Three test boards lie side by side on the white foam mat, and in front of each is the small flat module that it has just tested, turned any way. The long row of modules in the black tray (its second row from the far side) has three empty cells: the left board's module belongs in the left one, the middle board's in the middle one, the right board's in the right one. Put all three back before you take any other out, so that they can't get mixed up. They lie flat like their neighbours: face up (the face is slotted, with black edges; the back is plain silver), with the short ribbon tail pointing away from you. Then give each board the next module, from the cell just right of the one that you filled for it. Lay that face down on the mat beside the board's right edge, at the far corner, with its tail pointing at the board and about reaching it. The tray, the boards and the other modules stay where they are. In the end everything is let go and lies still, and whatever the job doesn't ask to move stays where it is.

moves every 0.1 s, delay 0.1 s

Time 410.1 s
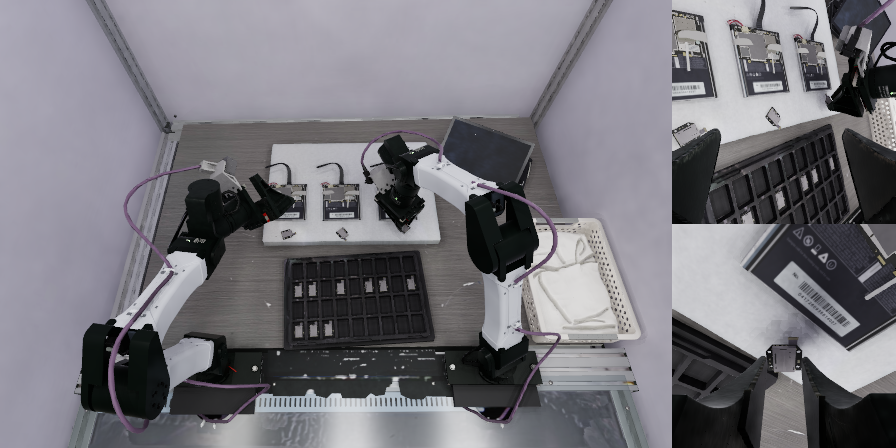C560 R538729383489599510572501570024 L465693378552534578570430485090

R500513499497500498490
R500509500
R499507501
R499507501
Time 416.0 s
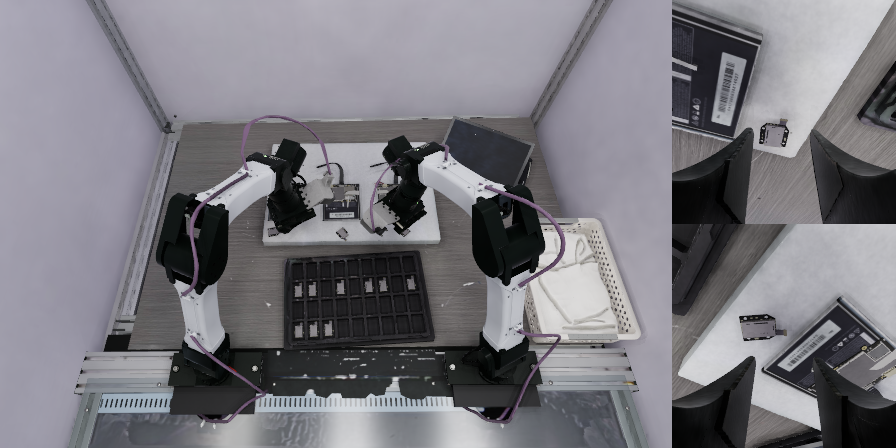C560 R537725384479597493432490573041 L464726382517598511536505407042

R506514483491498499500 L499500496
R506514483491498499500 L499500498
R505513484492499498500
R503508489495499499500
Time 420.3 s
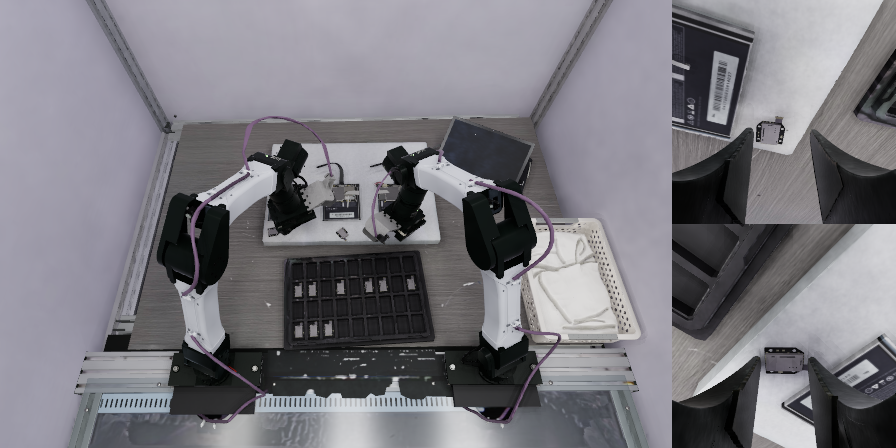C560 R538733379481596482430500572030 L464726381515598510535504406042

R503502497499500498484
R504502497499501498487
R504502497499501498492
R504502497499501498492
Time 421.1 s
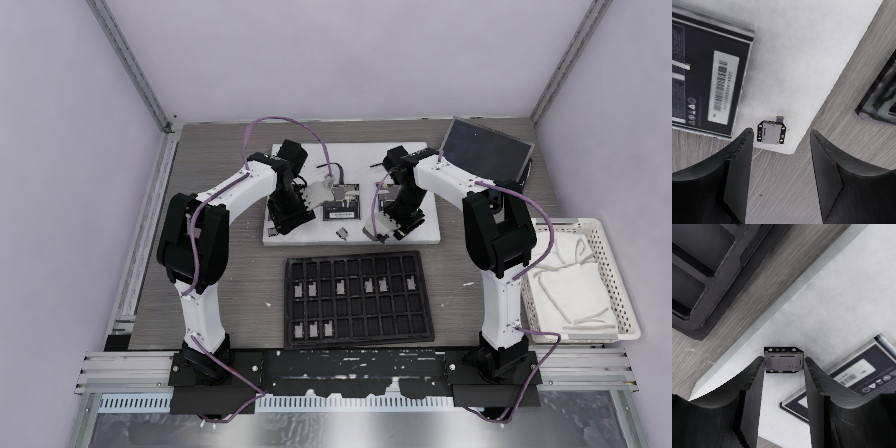C560 R538733379481596482430499572028 L463726381515598510533504406042

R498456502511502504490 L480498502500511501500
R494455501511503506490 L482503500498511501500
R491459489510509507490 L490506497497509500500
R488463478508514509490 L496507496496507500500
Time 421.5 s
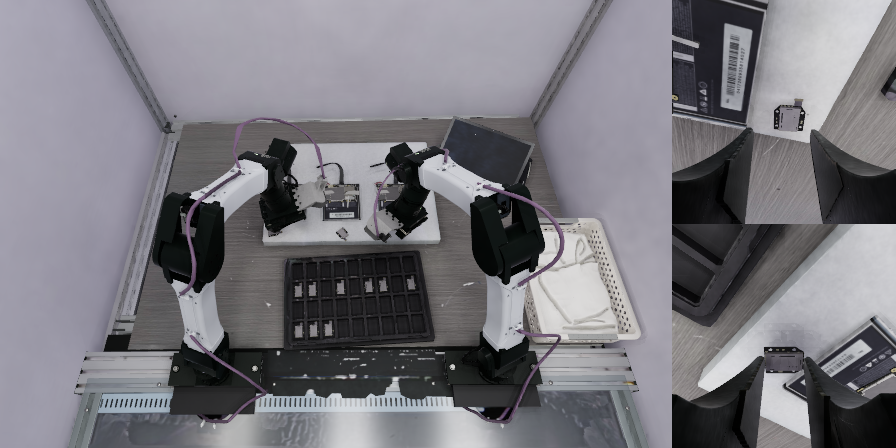C560 R539728379480597486431496573028 L457727383514599510526505404042

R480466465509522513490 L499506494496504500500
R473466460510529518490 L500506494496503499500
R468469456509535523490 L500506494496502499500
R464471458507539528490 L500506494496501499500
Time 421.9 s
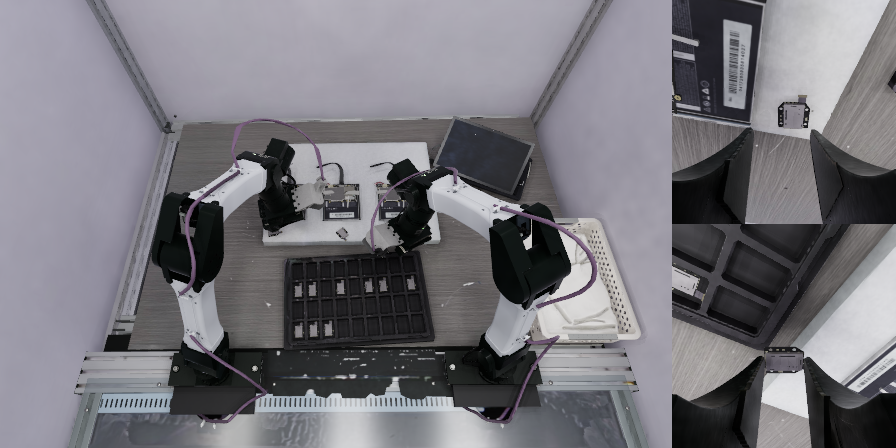C560 R539725364476597492446494584028 L456727383514599509523506403042

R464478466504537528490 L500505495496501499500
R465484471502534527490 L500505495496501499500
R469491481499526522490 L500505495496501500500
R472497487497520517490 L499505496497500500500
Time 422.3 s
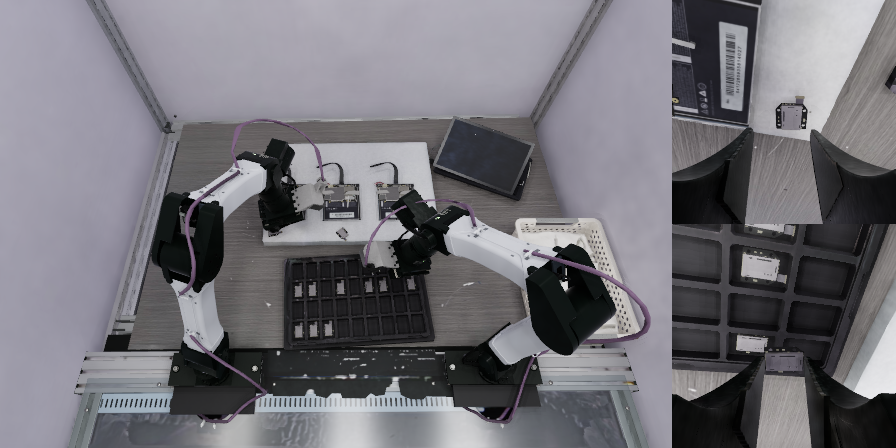C560 R536726349463593503478488597028 L457727383515599508522505403042

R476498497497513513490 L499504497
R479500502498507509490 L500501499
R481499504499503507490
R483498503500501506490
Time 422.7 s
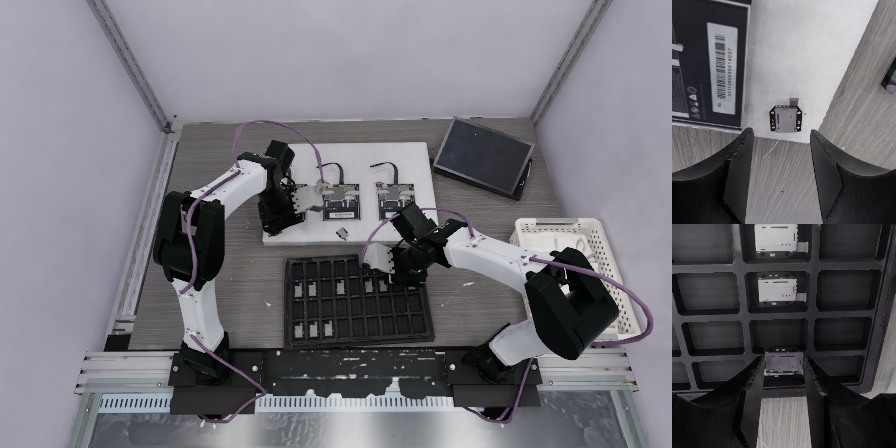C560 R534731345461592503493494600028 L456728382515599506522502402042

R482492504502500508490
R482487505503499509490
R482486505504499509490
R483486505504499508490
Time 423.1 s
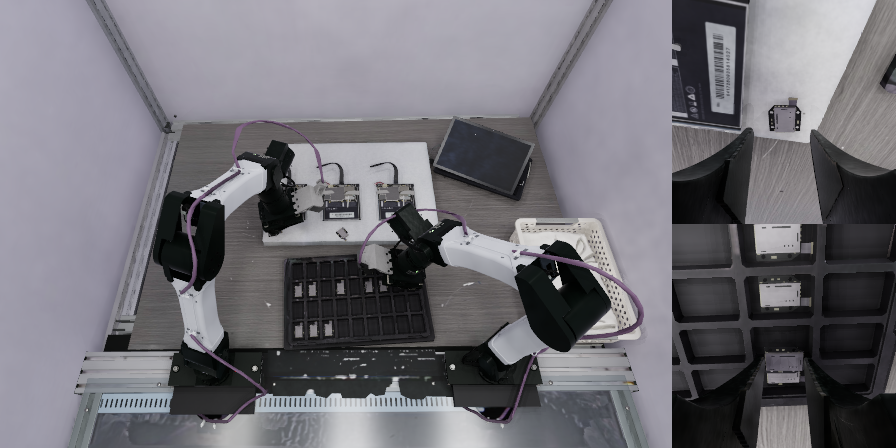C560 R534733345462592501494497600028 L456728382515599505522502402042

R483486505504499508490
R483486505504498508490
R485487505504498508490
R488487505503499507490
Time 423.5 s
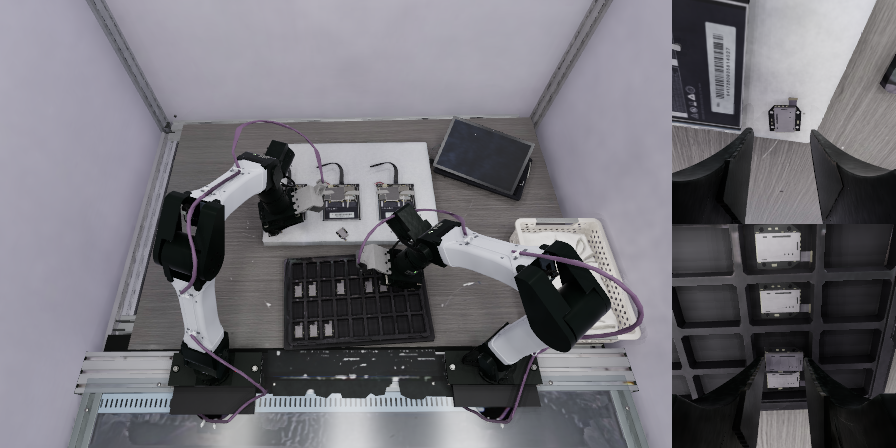C560 R533733345460592501494496600028 L456728382515599505522502402042

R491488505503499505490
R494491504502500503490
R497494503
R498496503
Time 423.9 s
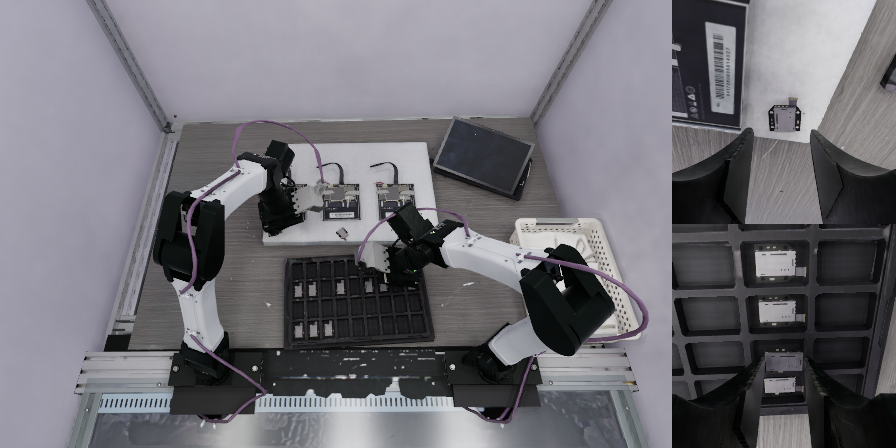C560 R531730345456590502493494600028 L456728382515599505522502402042

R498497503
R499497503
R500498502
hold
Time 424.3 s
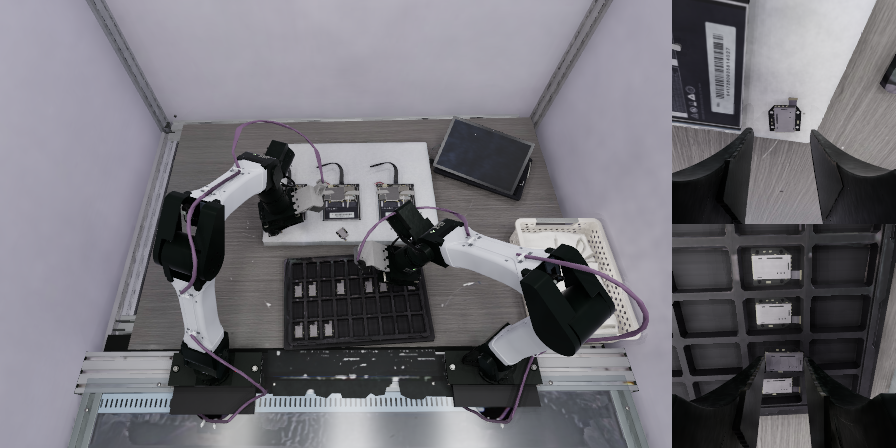C560 R530730346455589503494494600028 L456728382515599505522502402042

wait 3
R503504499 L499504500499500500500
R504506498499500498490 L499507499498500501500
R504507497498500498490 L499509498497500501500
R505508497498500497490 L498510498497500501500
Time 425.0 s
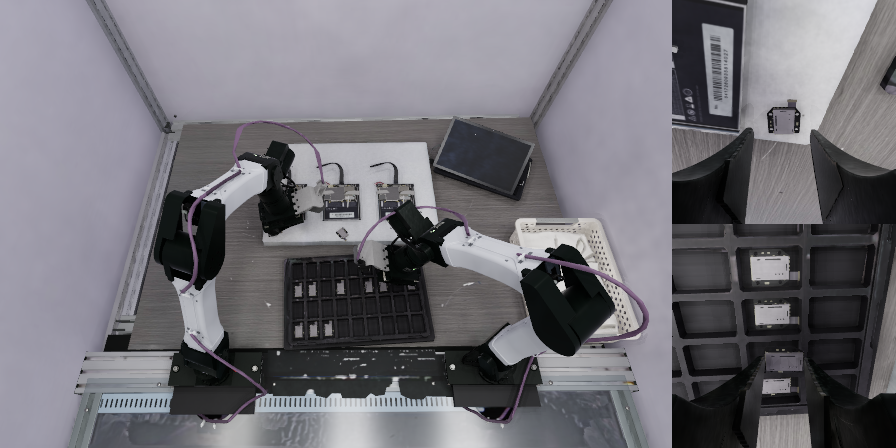C560 R530729346455589503494493600028 L456730382515599504522501402042

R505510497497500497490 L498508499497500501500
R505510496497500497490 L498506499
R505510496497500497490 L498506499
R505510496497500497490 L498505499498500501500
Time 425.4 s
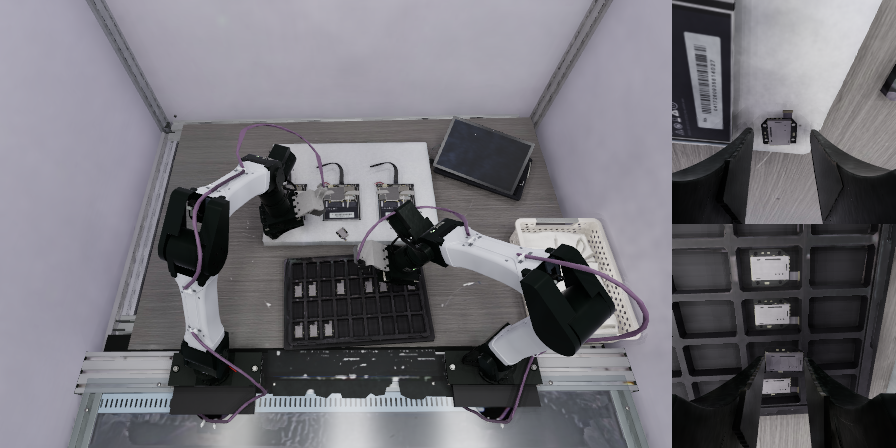C560 R530729346455589503494493600028 L456732381514599501522498402042

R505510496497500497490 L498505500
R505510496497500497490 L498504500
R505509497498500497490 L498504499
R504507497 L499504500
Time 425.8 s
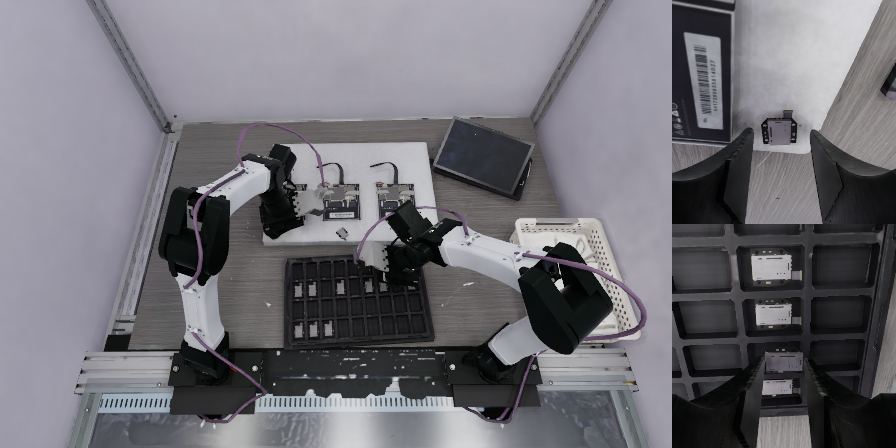C560 R530731346456590502494495600028 L456732381514599501522498402042

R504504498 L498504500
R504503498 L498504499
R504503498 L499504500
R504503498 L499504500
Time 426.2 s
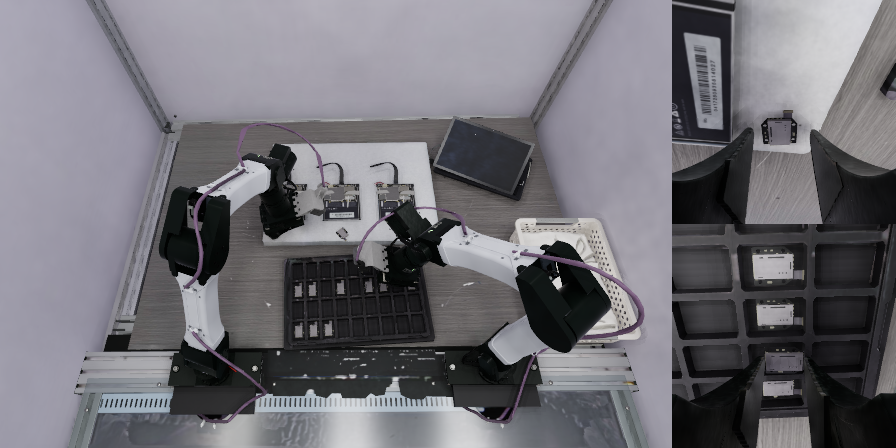C560 R530731345456590501494495600028 L456732381513599500522497402042

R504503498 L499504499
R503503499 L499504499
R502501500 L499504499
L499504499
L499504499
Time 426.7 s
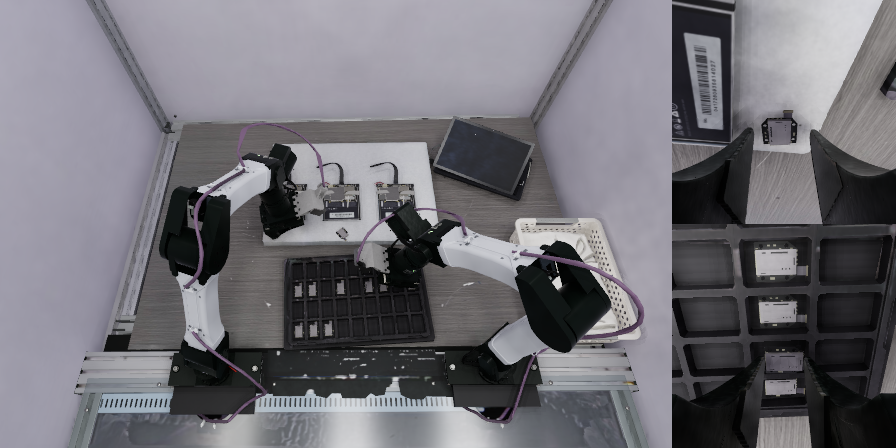C560 R531732345457590501494496600028 L456732381513599500522497402042

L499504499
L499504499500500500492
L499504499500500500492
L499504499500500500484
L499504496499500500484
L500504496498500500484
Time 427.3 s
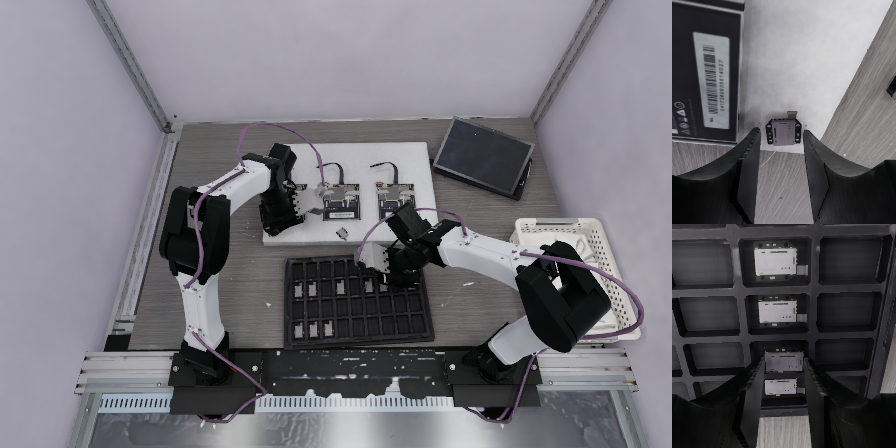C560 R531732345457590501494496600028 L456732382513599501522499402028

L500503496499500499490
L500503496499500499492
L500503496499500500492
R501505498498500499490 L501490499502500498490
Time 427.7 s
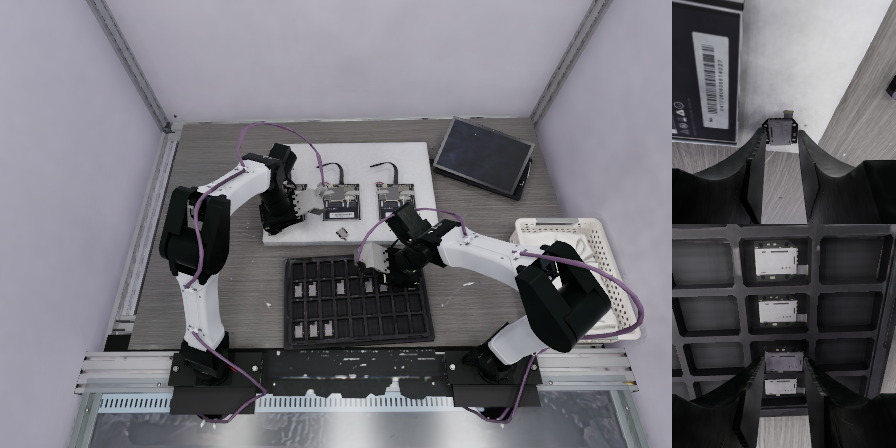C560 R531732345457590501494496600028 L456733382513599501522498402024

R502510497496500498490 L502477502506500497490
R502512496496500497490 L502468504509500496490
R502512495496500497490 L503460505512500495490
R501507497497500499490 L503459506511496495490
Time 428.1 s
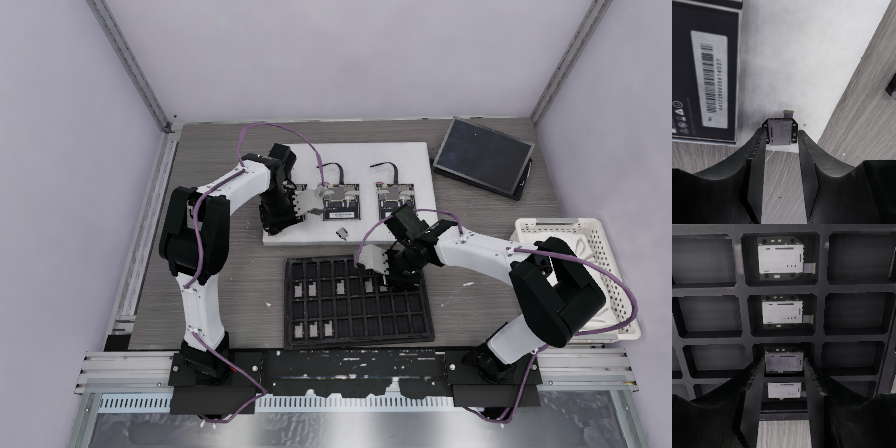C560 R532734344460591498493499600028 L456732381513599502522499402024

R500503499 L504462508511492495490
L504469508508482495490
L504472509506472494490
L503473511506463494490
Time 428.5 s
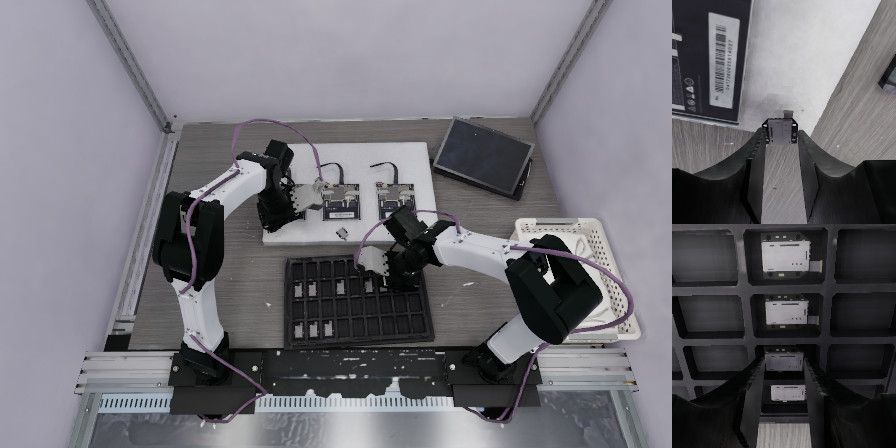C560 R532735344461592497493500600028 L456728381514599506530501404024

L503473514507457494490
L502473516508454494490
L502475517508453495490
L501479516507457496490
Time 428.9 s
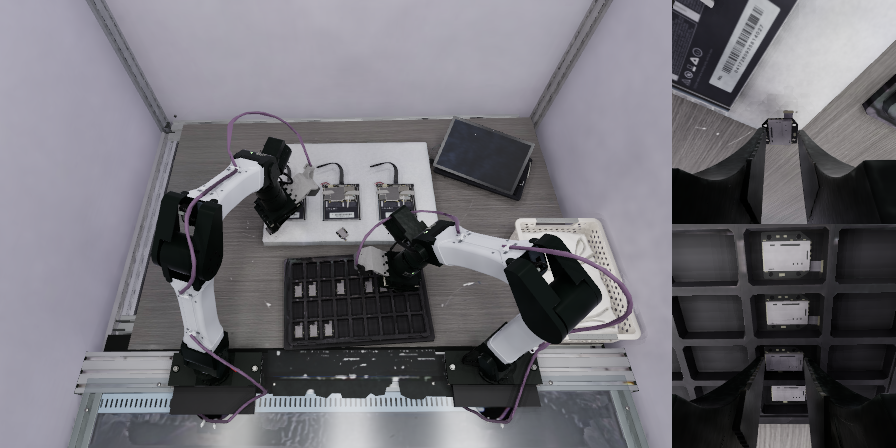C560 R532736344461592497493501600028 L456727381513599510562499422024

L501483515506461497490
L501491513504471498490
L501498512502479499490
L501500511502487500490
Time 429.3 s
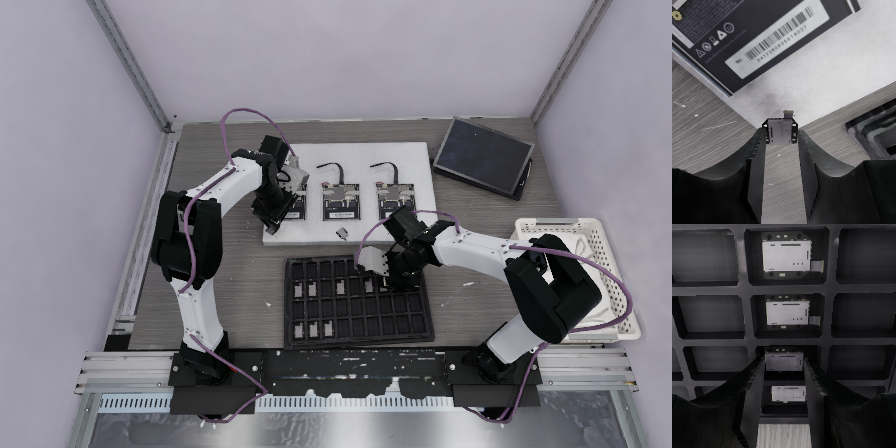C560 R532736344461592497493501600028 L456729381510599511585498448024

L502497512503492500490
L502489514506495500490
L502485515507497500490
L502483515508498500490
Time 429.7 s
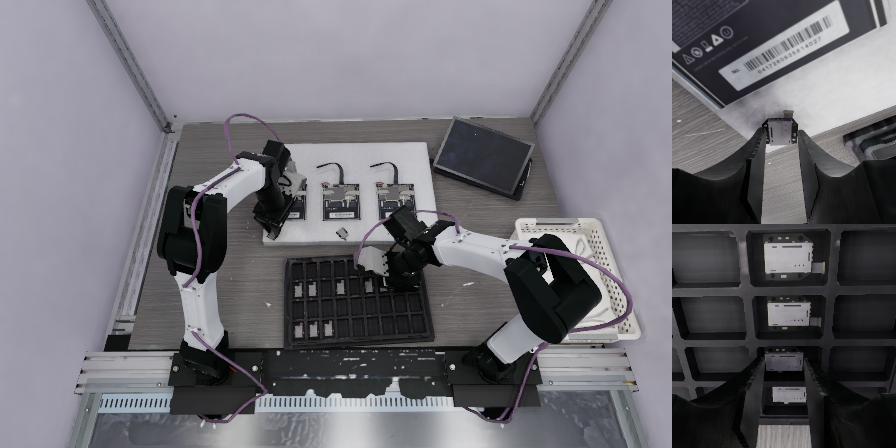C560 R532736343460592496493501600028 L455732380508599508588497452024

L502483515508498499490
L502483515508498499490
L502483515508498499490
L502483513507499499490
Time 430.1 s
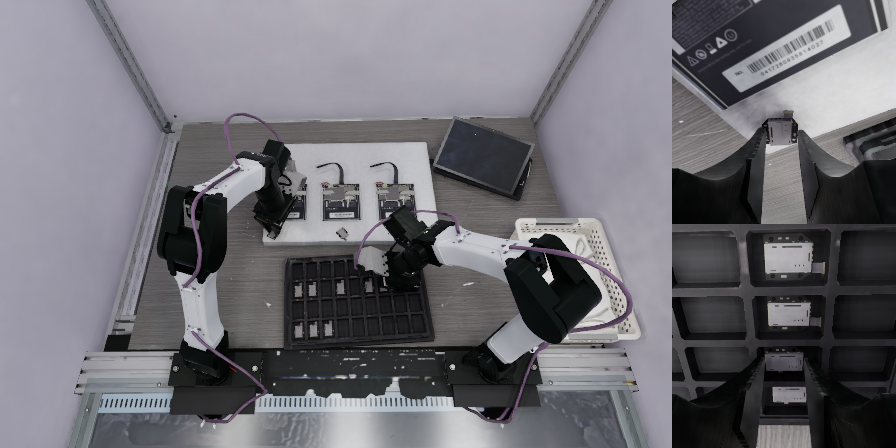C560 R532736343460592496493501600028 L456732381508599509588497453024

L502485510506499499490
L501488506504500500490
L500490503
L500492502
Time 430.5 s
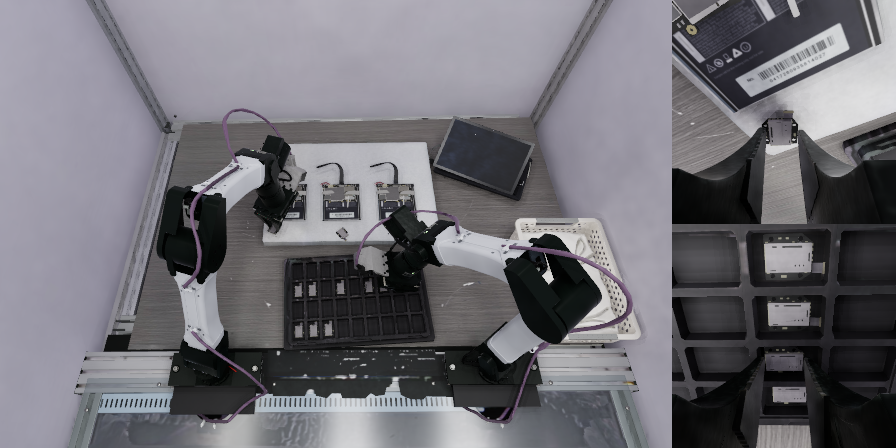C560 R532736343460592496493501600028 L456730384508599513589499454024

L501495500
L500498498
L500501497
L500502497
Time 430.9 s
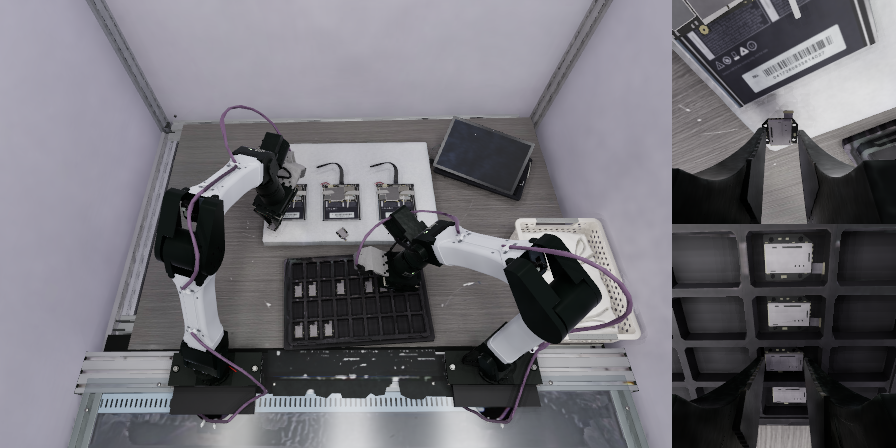C560 R532736343460592496493501600028 L456728384509598515589499454024

L500501497
L500501497
L500501498
L500501498
L500501498
L500501499
L500501499
hold
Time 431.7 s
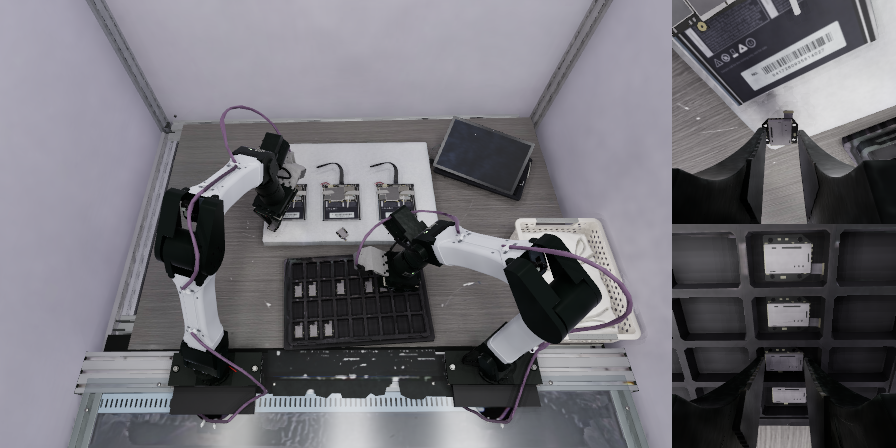C560 R532736343460592496493501600028 L456728384508599515589499454024

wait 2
L499504499
L499507499498500500490
L499508498
L499511498497500501490
L499514497496500501490
L499515497496500501490
L499517496495500501490
L499516496496500501490
L499515497496500501490
L499513497496500501490
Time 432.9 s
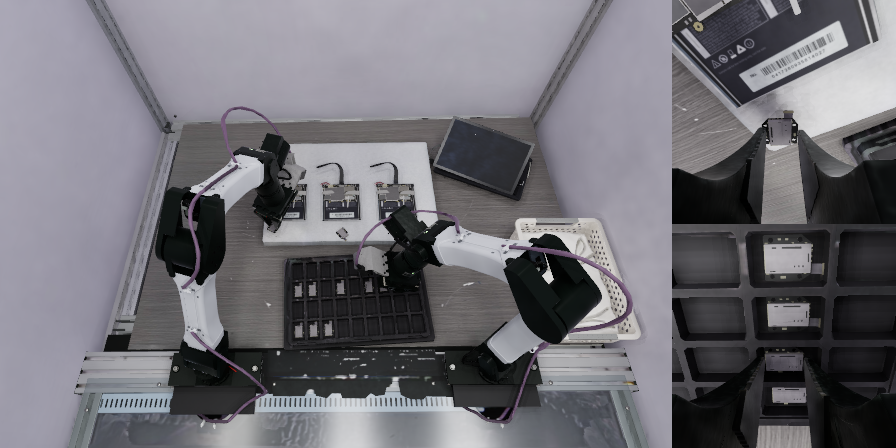C560 R532736343460592496493501600028 L456729384508599514589499454024

L499513497496500501490
L499513497497500501490
L499512497497500501490
L499511498
L499508498
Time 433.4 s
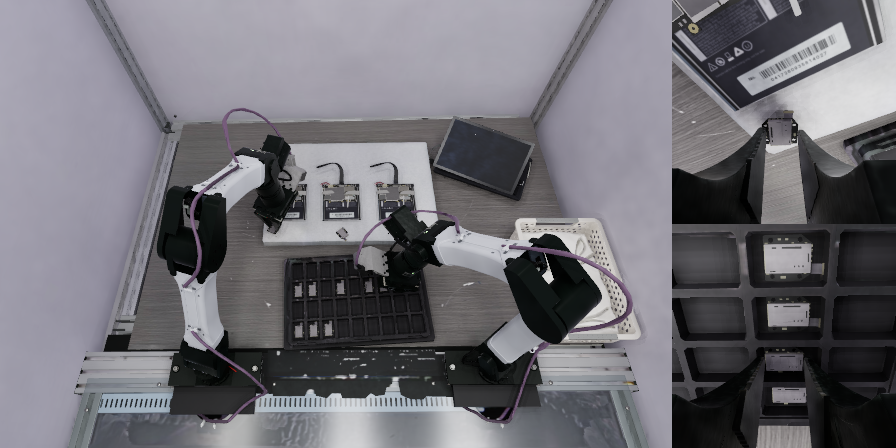C560 R532736343460592496493501600028 L456730383508599512589499454024

L500504499
hold
hold
hold
R500500501500500500514 L500501500500500500518
